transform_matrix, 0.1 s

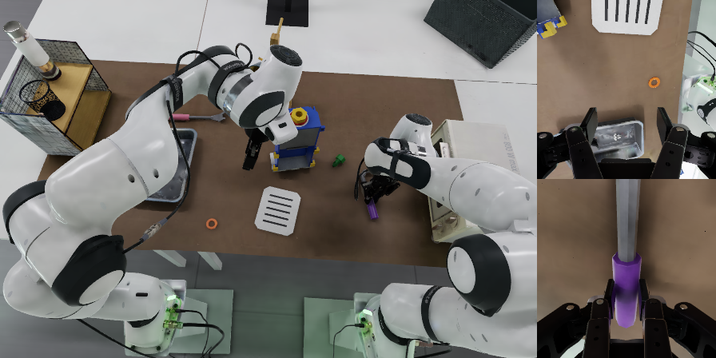R 366 -331 26, -32 12 -94, 22 -96 -19, 26. L 377 82 262, -15 24 -96, -98 10 18, 66. Camera -40 12 1045, 41 1 -91, 6 -100 1
right matrix: 0.922 0.217 -0.322 0.366 0.266 -0.957 0.116 -0.331 -0.283 -0.193 -0.940 0.026; gripper: 0.026
left matrix: -0.141 -0.978 -0.152 0.377 -0.966 0.102 0.236 0.082 -0.216 0.181 -0.960 0.262; gripper: 0.066

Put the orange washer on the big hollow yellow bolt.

right matrix: 0.923 0.237 -0.304 0.371 0.286 -0.950 0.127 -0.332 -0.258 -0.204 -0.944 0.027; gripper: 0.000
left matrix: 0.044 -0.987 -0.158 0.343 -0.960 -0.085 0.266 0.120 -0.276 0.140 -0.951 0.224
